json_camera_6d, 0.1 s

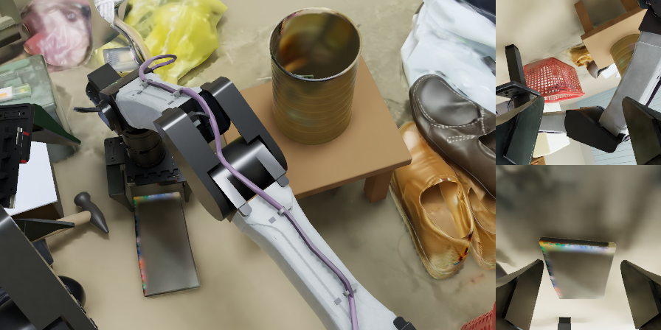R -150 55 1066, 1 47 88, 98 -16 7, 87. L -204 20 700, 39 18 90, 3 -98 18, 87. Camera 996, 0 -48 -88
{"right": {"position": [-0.150, 0.055, 1.066], "rotation": [-0.177, -0.866, 0.468, 0.984, -0.161, 0.075], "gripper": 0.087}, "left": {"position": [-0.204, 0.020, 0.700], "rotation": [-0.918, 0.042, 0.394, 0.034, -0.983, 0.182], "gripper": 0.087}}

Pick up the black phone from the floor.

{"right": {"position": [-0.154, 0.056, 1.074], "rotation": [-0.169, -0.872, 0.460, 0.986, -0.148, 0.081], "gripper": 0.087}, "left": {"position": [-0.204, 0.020, 0.700], "rotation": [-0.918, 0.042, 0.394, 0.034, -0.983, 0.182], "gripper": 0.087}}
